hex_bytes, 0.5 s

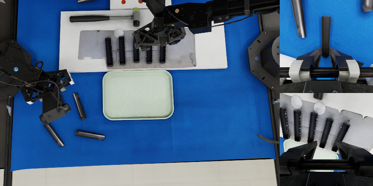R 43 844 322, -16 98 6, 95 14 26, 50. L -284 913 179, 1 100 0, -90 1 -44, 16. Camera 925, 0 98 19, 100 0 0

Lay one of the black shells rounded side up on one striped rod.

8647367CBA6C93D59932E8BE6CA5638E38E6728FFF
